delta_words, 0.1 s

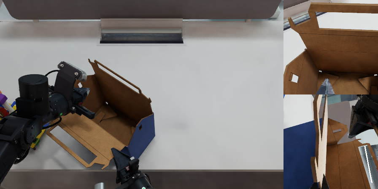R -73 666 240, -56 7 83, 12 -98 16, 2. L -157 610 396, 48 52 71, 83 0 -55, 0. Camera 867, -1 85 53, 100 1 0

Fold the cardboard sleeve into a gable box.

R tipaway 0 close 2 L right 5 away 7 tipaway 1
